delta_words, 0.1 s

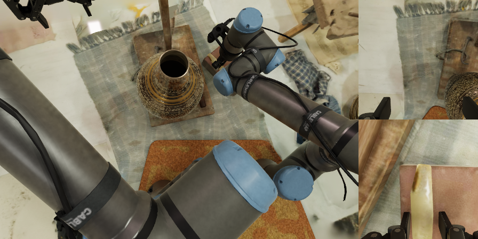R 259 859 365, 0 100 0, 73 0 68, 38. L -199 451 283, 1 100 0, 93 0 36, 88. Camera 932, 9 99 14, 100 -10 0

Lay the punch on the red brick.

R right 2 up 25 away 1 cw 2 close 1 L right 0
